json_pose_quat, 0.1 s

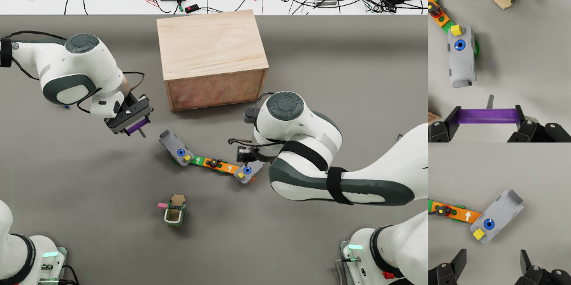R 244 -160 165, 2 -1 -100, -6 -100 1, 74. L 382 211 143, -10 -16 -98, -56 82 -7, 72. Camera -60 -3 1028, 40 -3 -92, -3 -100 2
{"right": {"position": [0.244, -0.160, 0.165], "rotation": [0.003, 1.000, -0.029, 0.010], "gripper": 0.074}, "left": {"position": [0.382, 0.211, 0.143], "rotation": [0.074, 0.292, -0.952, 0.061], "gripper": 0.072}}

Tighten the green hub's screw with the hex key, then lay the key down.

{"right": {"position": [0.230, -0.123, 0.156], "rotation": [0.001, 0.999, -0.033, 0.016]}, "left": {"position": [0.384, 0.227, 0.124], "rotation": [0.079, 0.369, -0.925, 0.051], "gripper": 0.033}}
